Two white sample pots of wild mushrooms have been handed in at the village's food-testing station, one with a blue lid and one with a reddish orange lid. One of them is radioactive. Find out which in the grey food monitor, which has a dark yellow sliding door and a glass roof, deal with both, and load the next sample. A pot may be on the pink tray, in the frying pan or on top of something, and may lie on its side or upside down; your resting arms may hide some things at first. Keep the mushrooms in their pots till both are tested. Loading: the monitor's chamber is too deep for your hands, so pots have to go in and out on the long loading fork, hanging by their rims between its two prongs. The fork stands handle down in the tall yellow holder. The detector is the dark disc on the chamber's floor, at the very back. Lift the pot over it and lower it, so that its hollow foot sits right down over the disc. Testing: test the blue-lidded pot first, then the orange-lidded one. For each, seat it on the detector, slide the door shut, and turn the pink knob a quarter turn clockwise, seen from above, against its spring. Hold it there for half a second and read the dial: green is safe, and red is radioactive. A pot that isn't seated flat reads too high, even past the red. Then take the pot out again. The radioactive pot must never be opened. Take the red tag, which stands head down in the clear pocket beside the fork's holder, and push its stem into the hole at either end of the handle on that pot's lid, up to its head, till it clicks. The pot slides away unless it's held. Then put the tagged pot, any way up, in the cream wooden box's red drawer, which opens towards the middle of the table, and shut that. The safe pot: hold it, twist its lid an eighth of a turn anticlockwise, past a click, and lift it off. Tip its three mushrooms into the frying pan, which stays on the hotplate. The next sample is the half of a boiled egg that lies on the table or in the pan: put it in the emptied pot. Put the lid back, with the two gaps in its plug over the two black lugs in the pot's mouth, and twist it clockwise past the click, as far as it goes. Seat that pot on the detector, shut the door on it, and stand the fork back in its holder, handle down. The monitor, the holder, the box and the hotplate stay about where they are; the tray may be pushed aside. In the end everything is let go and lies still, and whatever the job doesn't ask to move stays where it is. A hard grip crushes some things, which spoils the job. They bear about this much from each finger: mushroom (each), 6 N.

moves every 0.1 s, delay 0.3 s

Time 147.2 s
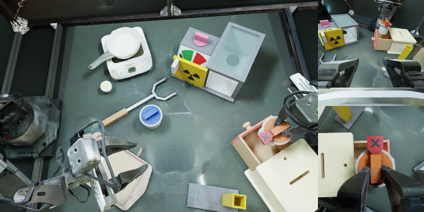C569 R562642286453584474449498586015 L482632271583542537454514588048

R501526498
R501524499
R500520499
R501518499500498500490
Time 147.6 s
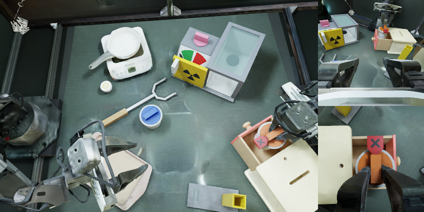C569 R562651286454585474448499586015 L482632271583542537454514588048

R500516499
R500517500
R500514501
R501513501
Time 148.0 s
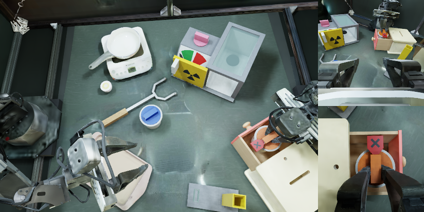C569 R563659285455585473447499585015 L482632271583542537454514588048

R500507501
R501504501
R500501501
hold
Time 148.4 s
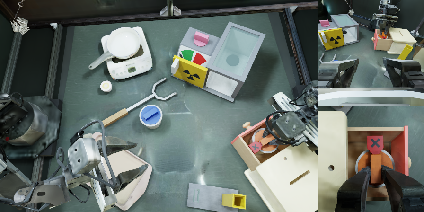C569 R563663285455585473447499585015 L482632271583542537454514588048

R500501501500500500516
R500501501500500500516
R501501501500500500512
hold
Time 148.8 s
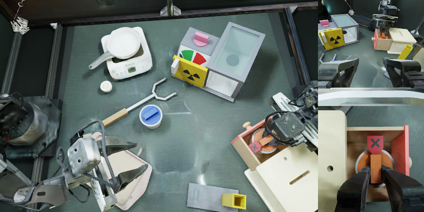C569 R563664285455585473447499585017 L482632271583542537454514588048

hold
hold
hold
R502493502
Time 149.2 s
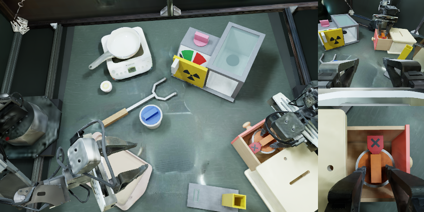C569 R563664285455585473447499585030 L482632271583542537454514588048

R506487503
R508476506
R508467506
R506459506
R506455505
R504460505
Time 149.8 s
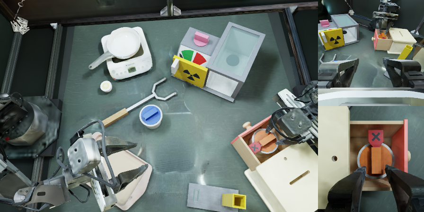C569 R566661286456585472446499584030 L482632271583542537454514588048

R502465504
R500478502
R498487501
R497492500
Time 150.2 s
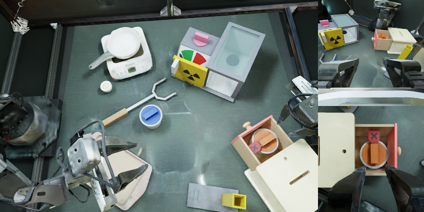C569 R569647288456585472446499584030 L482632271583542537454514588048

R497493500
R497494500
R496493499
R497495499
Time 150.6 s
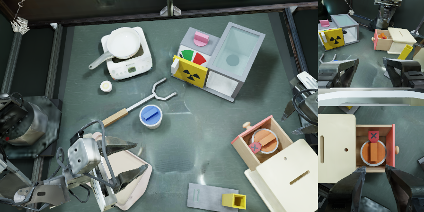C569 R569645289456585472446500584030 L482632271583542537454514588048

R498498499
hold
hold
hold
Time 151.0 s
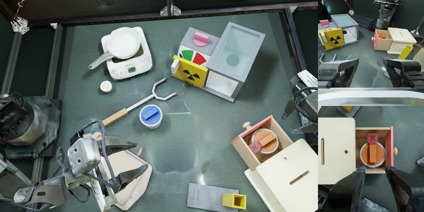C569 R568643289455585472447499585030 L482632271583542537454514588048

R498497501502496500500 L499507510499499505500
R497496503503491499500 L498514520498498510500
R493492507504479498470 L495529541495497520490
R488489511505470496470 L492539558493495528490
R484493514504463496483 L490545563491494530494
R482498514504457496500 L490545561489494529500
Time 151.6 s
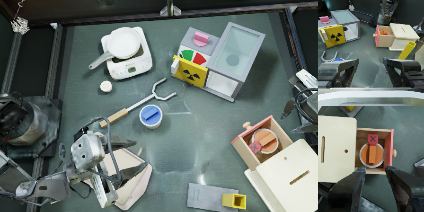C569 R568642289457586471439496579023 L481635274579549536453511588046

R481512515503454496500 L494542549489495523500
R480522517504453495500 L499540540490495518500
R480537517504453495500 L502529523493497511500
R481547518505453496500 L503517512496498505500
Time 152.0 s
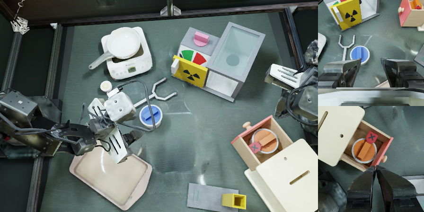C569 R561641295478589461408494539000 L477649295555576534447501585039

R486553514504458496500 L504507502
R490554510504462496500 L504502499
R496542501503472497500 L503502501
R502530495502481498500 L502501500
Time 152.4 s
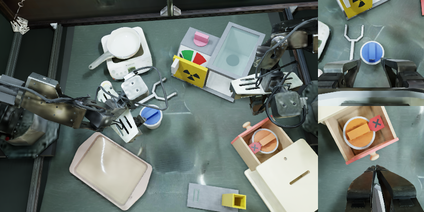C569 R553654301505592461402497481000 L477657304544585530444500583039

R508514488501490499500 L502501500
R512505485500495500500 L502501500
R516501482499497499500 L502501501
R517499481 L502500501
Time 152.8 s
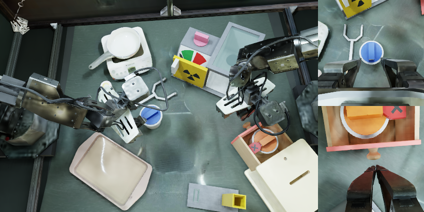C569 R550668302518593468412501452000 L477658304544585529444500583039

R518498480 L502499501
R519498480 L502498500
R519498480 L502498500
R518498481
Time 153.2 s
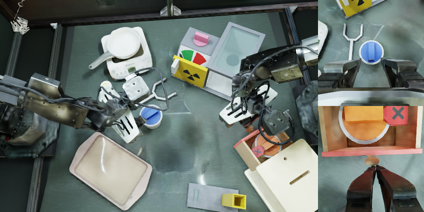C569 R552670297519593469414501449000 L477658304543585529444500583039

R518498481
R518498481
R519498480
R519498481
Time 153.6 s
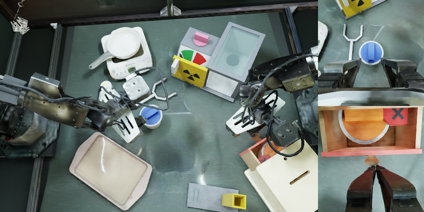C569 R555670291519593469414501449000 L477658304544585529444500583039

R518498481
R518499481
R518499483
R518499484
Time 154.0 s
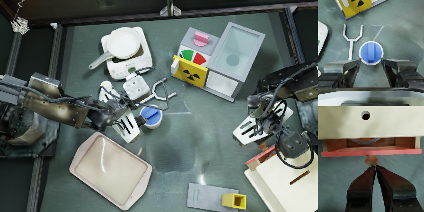C569 R559670285519593469414501449000 L477658304544585529444500583039

R514499491
R512499495
R503498509
R497498521
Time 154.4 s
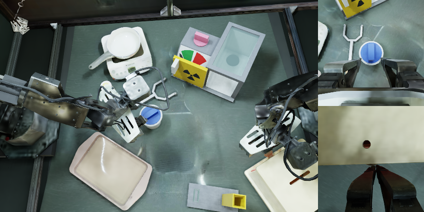C569 R562670279519593469414501449000 L477658304544585529444500583039

R493499528
R490498529
R496499519
R500498508
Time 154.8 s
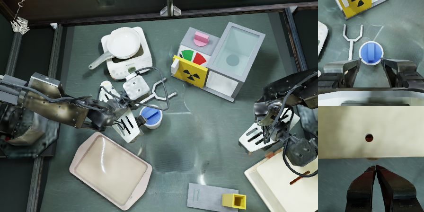C569 R561670282520593469414501448000 L477658304544585529444500583039

R503498502
R504498500
R504498501
R505499501
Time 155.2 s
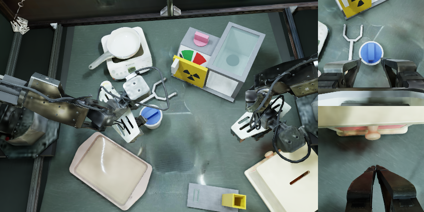C569 R558670288519593469414501450000 L477658304544585529444500583039

R504499500
R504499500
R503499500
R503500501
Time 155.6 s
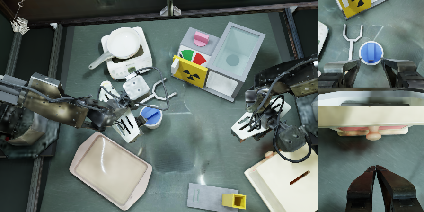C569 R558669288520593469414501449000 L477658304544585529444500583039

R502500501
hold
hold
hold
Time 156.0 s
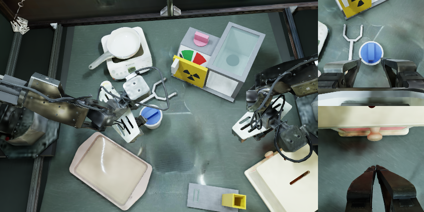C569 R559669288520593469414501448000 L477658304544585529444500583039

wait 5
L504504501
L506510503
L510518506
L513524509
L513524509
L511522508
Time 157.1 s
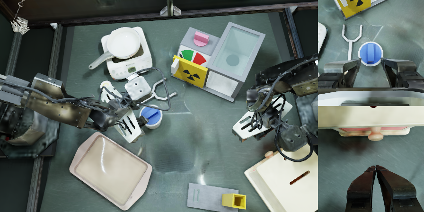C569 R559669288520593469414501448000 L478660304544585529445500583039

L508513504
L504507502
L502502501
hold
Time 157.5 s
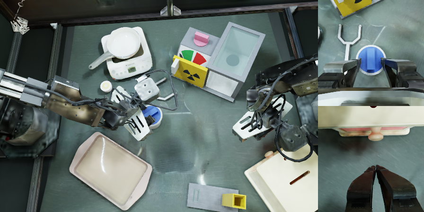C569 R559669288520593469414501448000 L482667307544585529444500583039

hold
hold
L500501501500499500469
L500501500500500500469
L500501499500500500482
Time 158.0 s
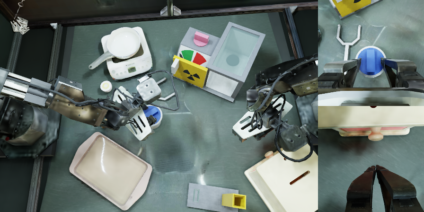C569 R559669288520593469414501448000 L483668307544585529445500583039

L500500500500500500492
L500500500500500500492
L500500500500500500492
R492497497494506500500 L500490500
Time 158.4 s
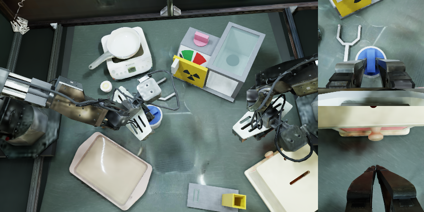C569 R559669288520593469414501448000 L483668308544585529444500583016

R484492495488512501500 L500481499
R465484496477523503540 L502468494500499500490
R449478496469531504540 L505461487500498499490
R439473496463536505540 L509456467499495499490
R436470497461537506531 L513453449499493499490
R435468497461537506518 L515451437499491499490
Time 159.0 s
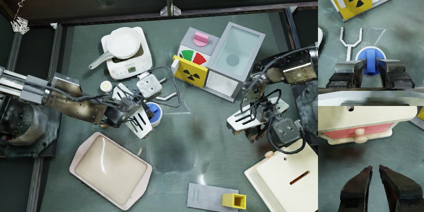C569 R553666286512585449407492465020 L483663308542586530443499582016

R434467498460537506507 L515453433500491500490
R434466499461537506500 L514456437500491500490
R436467500461537506500 L512458440500491500490
R443476498468531504500 L506471459500494500490
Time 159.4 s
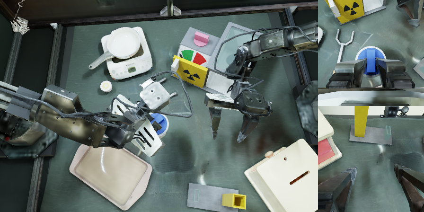C569 R535658284482558421402482510060 L488649295540585533436500577016

R449483493474525503500 L502482475500497500490
R464492487483515501500 L501490490
R474496485491508501500 L499494495
R484498491496503501500 L499495497
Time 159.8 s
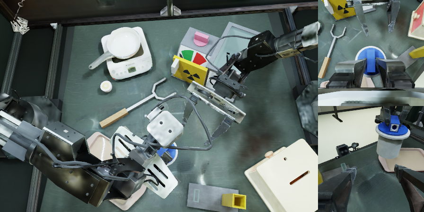C569 R510646283440516422420493560060 L493635274536585538428500569016

R491497496 L499496497
R495497499 L499497498
R496498500 L499497497
R497499499 L499496498
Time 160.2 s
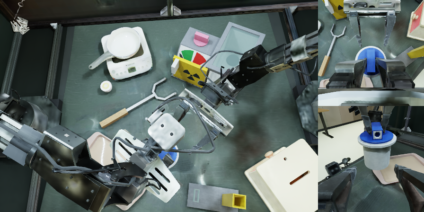C569 R502645279432507427427500568060 L494634273535585538427499568016

R497498499 L499497499
R498498499 L499497499
R499498498 L500497500
L500497500
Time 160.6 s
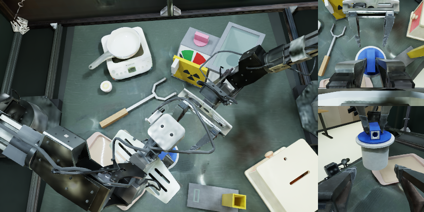C569 R502645279431507428427500569060 L494634272535585538427500568016

L500497500
L500497501
hold
hold
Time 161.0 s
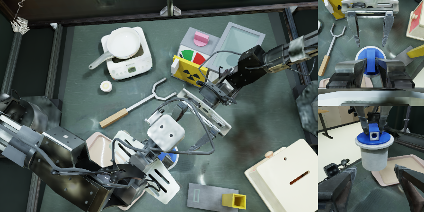C569 R501645279432506427427500569060 L494634272535585538427500568016

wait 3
R497500498
R495501495
R489502489500501500500
R485503485500502501500
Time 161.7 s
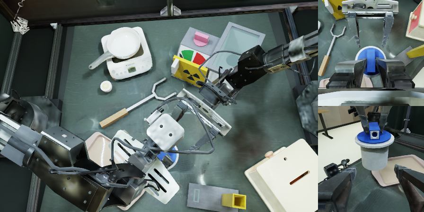C569 R501645278432506427427499568060 L494634272536585538427500568016

R484503484
R484502485
R486500490
R489500492
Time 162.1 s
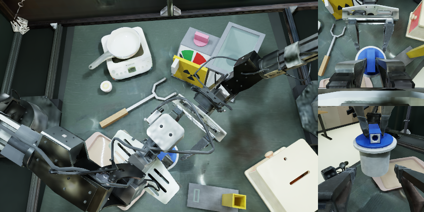C569 R498645274431506428428500569060 L494634272536585538427500568016

R494501495
R497501498
hold
hold
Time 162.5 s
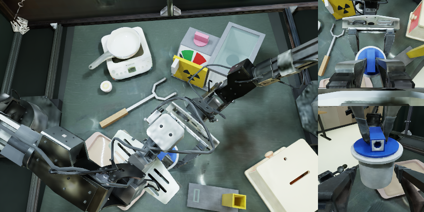C569 R494646270431506428428499570060 L494634272536585538427500568016

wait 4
R500499501500500500480
R500500501500500500480
R500499501500500500488
R500499500500500500489
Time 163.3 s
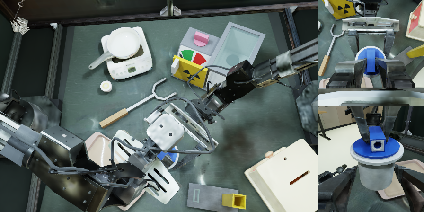C569 R493646270430506428428499570057 L494634272536585538427500568016

R500499500500500500489
L500500500500498500490
L500501500500497500490
L500502500500487500490
L501502500500477501490
L501502500501472501490
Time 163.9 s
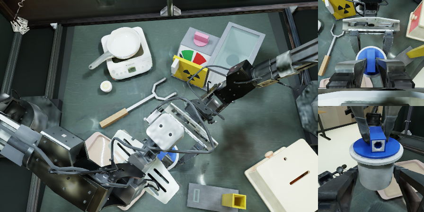C569 R493646270430506428428499570053 L494633272535585538427500568016

L500502500501470501490
L499502500501470501490
L499502500501470501490
L499502500500469501490
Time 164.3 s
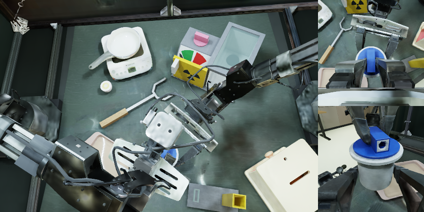C569 R493646270430506428428499570053 L494633272526586545413500550016

L500502501500469501490
L500502502500477501490
L499504501500485502490
L500502501500492502490
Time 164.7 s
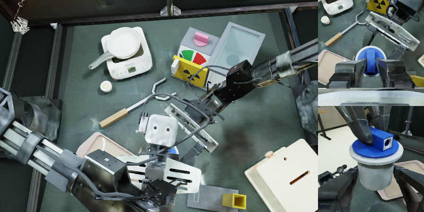C569 R493646269431506428428499569053 L494633271506585552401500510016

L500500502500496501490
L501493502
L501487502
L499472504499499498490
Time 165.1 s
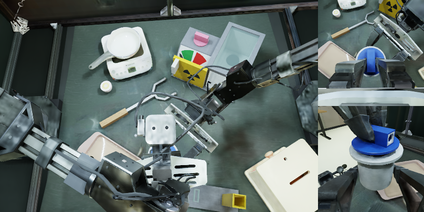C569 R493646269431506428428499569053 L494632271497585553400500494016

L498460506498500495490
L495447509496503488490
L491437513494505481490
L486445517495507480490
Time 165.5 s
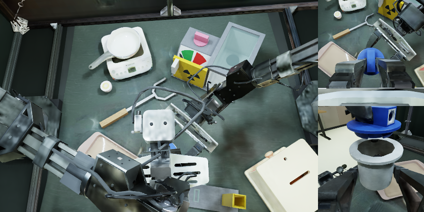C569 R493646270431506428428499570053 L494627271498585552400501493016

L483460518497509482490
L482488519501510488490
L482506518503511491490
L482525519504511494490
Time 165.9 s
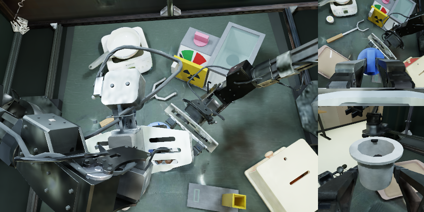C569 R493646270431506428428499569053 L492607275517587547402520498016

L481535519505512496490
L481545519505512498490
L480552520505513499490
L480561520504512501490
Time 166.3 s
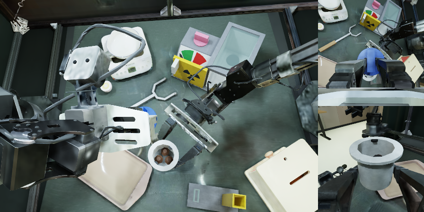C569 R493646270431506428428499570053 L485604282536582545407535511016

L481568520504511503490
L483577521505508508490
L484582520506507512490
L486585517507505516490
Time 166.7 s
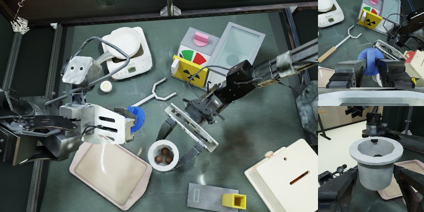C569 R493646270431506428428499570053 L477621289547578541412538529016

L487587515508504518490
L486587514508502520490
L485585513508501521490
L486572512506500517490
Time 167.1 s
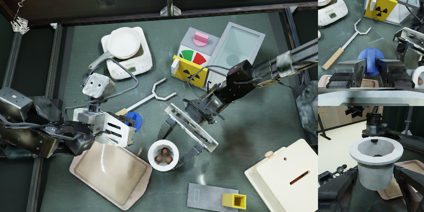C569 R493646270431506428428499570053 L472645294542581542412526539016

L486560511504499513490
L488546509503499508490
L490537508502499505490
L490526507502499504490
